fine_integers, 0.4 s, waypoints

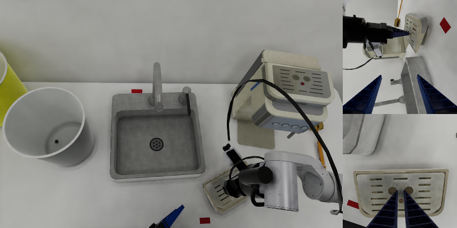R 254 -85 54, 16 7 -98, 43 -90 1, 13. L 174 111 123, 59 -78 -18, -10 14 -98, 71. Camera 158 192 827, 41 -10 -91, -4 -100 9
25377,-8451,5432,-30200,-6782,-2736,1328,17379,11053,12274,-6762,20298,-16929,7132

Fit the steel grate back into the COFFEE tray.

25342,-8437,5185,-30230,-6781,-2719,2612,17352,10997,12257,-6821,20314,-16938,7157
